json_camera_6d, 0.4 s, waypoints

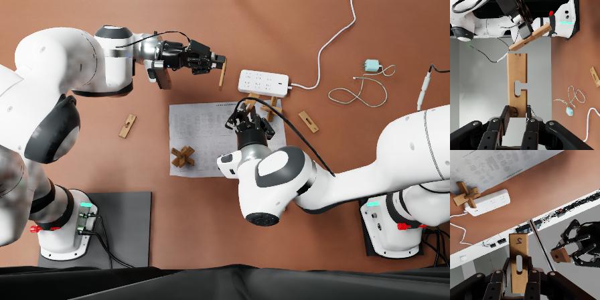R 63 -113 891, -3 -74 68, -92 -24 -31, 27. L -12 -251 922, 99 15 -5, -1 32 95, 27. Camera 1102, 1 -33 -94
{"right": {"position": [0.063, -0.113, 0.891], "rotation": [-0.392, 0.633, 0.668, -0.919, -0.244, -0.308], "gripper": 0.027}, "left": {"position": [-0.012, -0.251, 0.922], "rotation": [-0.161, 0.934, -0.319, -0.007, 0.322, 0.947], "gripper": 0.027}}

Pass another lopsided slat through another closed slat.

{"right": {"position": [-0.001, -0.121, 0.865], "rotation": [-0.083, 0.565, 0.821, -0.994, 0.009, -0.107], "gripper": 0.000}, "left": {"position": [-0.012, -0.250, 0.923], "rotation": [-0.158, 0.934, -0.320, -0.011, 0.322, 0.947], "gripper": 0.000}}
